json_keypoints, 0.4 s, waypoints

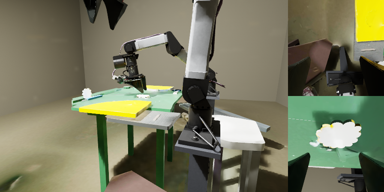R 356 -98 43, -17 -4 -99, 21 -98 0, 86. L 280 356 316, 49 1 -87, -1 -100 -2, 87. Camera -37 783 199, 39 -90 -20, -92 -40 0
{"right": {"points": [375.8, -94.1, 161.6, 344.8, -46.4, 43.3, 366.6, -150.5, 43.4]}, "left": {"points": [221.4, 355.2, 420.3, 279.2, 302.8, 314.6, 280.7, 409.8, 316.5]}}

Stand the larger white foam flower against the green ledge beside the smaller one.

{"right": {"points": [385.6, -98.9, 142.7, 356.4, -50.2, 24.5, 376.3, -154.4, 24.2]}, "left": {"points": [221.3, 355.2, 420.4, 279.2, 302.8, 314.7, 280.6, 409.8, 316.6]}}
